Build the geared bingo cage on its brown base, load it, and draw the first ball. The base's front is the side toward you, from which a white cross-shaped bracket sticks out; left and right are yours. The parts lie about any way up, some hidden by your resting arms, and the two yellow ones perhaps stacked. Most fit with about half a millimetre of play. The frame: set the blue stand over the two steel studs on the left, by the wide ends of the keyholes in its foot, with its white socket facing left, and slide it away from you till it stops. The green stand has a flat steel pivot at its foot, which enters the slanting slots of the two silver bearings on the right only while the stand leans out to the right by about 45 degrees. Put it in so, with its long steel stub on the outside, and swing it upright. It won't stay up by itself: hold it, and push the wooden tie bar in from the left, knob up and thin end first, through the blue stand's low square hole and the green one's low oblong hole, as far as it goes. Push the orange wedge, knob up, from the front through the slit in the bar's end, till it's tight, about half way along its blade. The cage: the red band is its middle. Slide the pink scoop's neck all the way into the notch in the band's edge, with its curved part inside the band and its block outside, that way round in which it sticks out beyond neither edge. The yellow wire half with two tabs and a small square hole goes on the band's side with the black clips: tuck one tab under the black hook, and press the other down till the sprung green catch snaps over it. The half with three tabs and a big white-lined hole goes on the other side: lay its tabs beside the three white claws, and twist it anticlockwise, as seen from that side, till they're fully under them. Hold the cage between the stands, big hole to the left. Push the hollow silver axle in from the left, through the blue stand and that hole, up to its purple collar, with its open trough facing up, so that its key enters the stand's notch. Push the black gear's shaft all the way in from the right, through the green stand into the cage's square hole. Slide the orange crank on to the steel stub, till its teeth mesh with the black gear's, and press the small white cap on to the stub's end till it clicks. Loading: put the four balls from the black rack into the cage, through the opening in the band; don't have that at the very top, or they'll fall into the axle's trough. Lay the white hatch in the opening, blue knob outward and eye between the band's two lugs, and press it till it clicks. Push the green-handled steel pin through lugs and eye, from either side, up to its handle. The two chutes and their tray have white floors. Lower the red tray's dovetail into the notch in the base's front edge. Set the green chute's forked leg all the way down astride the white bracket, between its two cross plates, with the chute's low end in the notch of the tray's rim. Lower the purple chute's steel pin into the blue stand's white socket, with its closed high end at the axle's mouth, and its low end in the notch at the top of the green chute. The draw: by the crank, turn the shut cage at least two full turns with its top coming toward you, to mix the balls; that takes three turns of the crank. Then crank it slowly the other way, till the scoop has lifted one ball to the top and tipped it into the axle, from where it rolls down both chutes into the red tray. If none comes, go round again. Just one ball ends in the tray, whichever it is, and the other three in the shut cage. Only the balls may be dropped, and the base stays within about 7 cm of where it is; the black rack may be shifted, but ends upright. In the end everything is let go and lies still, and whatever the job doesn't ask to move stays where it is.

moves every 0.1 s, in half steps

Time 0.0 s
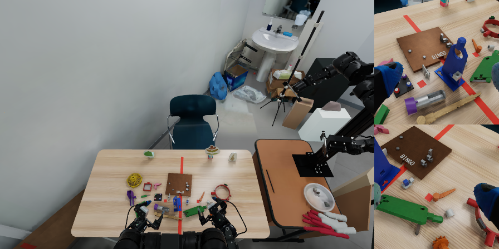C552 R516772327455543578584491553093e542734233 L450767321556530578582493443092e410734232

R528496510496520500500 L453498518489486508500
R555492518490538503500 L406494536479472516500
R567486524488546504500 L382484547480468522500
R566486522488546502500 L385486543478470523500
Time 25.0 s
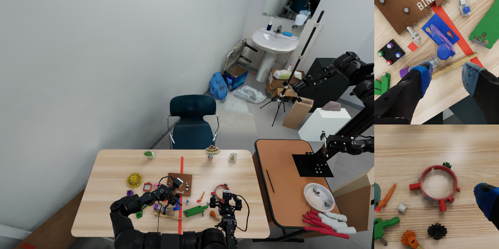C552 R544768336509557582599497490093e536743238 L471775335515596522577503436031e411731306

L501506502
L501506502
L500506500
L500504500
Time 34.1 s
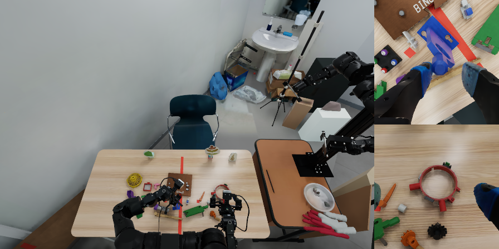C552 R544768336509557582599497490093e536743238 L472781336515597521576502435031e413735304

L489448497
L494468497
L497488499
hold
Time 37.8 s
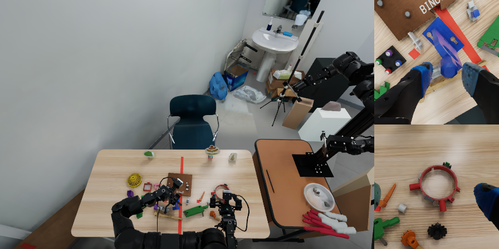C552 R544768336509557582599497490093e536743238 L471784338514596523577504436031e412734305

L505514502e511518492
L504508500497500499469
L503500501500500500469
L501498502500500500480
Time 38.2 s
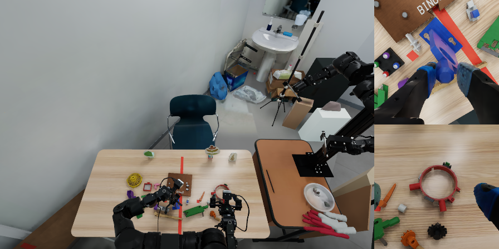C552 R544768336509557582599497490093e536743238 L471785338515596522576503436021e413736304

L501498502500500500480
L501498502500500500480
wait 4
L500498500500500500514
L500500500500500500512
L501500502500500500509
hold
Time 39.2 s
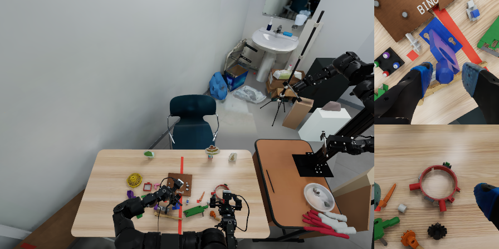C552 R544768336509557582599497490093e536743238 L471785338514596522576503436031e413736304

hold
hold
L496480497
L494460492
L495448491
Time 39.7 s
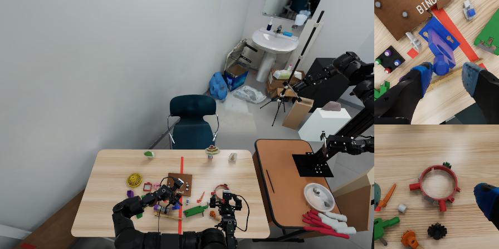C552 R544768336509557582599497490093e536743238 L471781337515596522576503435031e413735305

L488450490
L493470495
L496490500
L496502497
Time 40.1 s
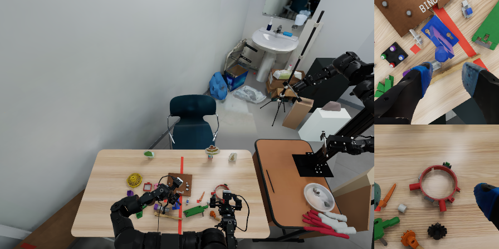C552 R544768336509557582599497490093e536743238 L470775336515596523576504435031e411733305

L496502497
L496502497
L496502497
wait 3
L496488500
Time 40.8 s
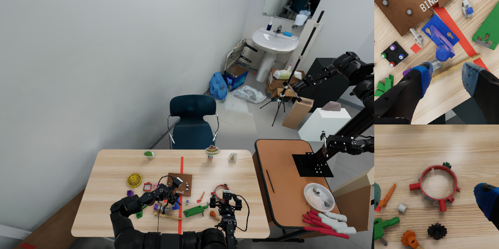C552 R544768336509557582599497490093e536743238 L470775336515596522576503435031e411732305

L491474500499498498500
L496484505
L499502507
L502514504e497492504
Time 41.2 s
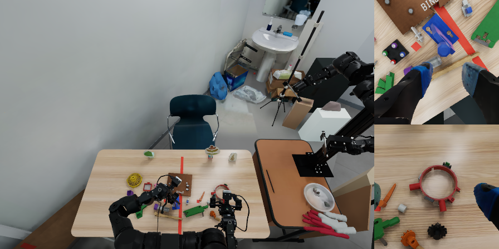C552 R544768336509557582599497490093e536743238 L470773336516596522577502436031e410732305

L503516501e498492505
L498512505
L498508505
L499506503
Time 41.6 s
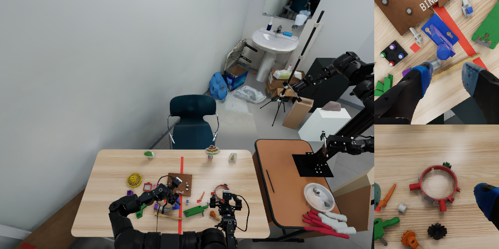C552 R544768336509557582599497490093e536743238 L470775336516596522577502436031e410731306

L499506503
L501504502
hold
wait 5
L504516503
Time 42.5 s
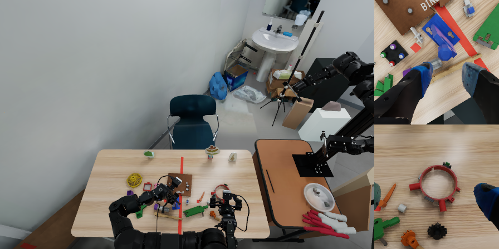C552 R544768336509557582599497490093e536743238 L469776337515596522577503436031e410731306

L506526503501502502500
L505530502
L507516501
L504514503
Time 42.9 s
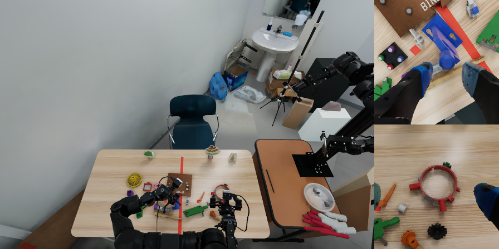C552 R544768336509557582599497490093e536743238 L470781337514596522577503436031e411733305

L506512503
L505514502
L506514503
L506514503e509516491
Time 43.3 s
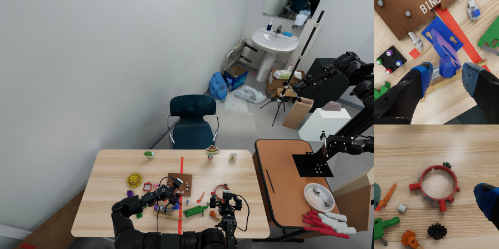C552 R544768336509557582599497490093e536743238 L470784338514596523577504436031e412734305

L505514502e508518489
L504506500499500498468
L501500502502500499468
L502498504502500499480
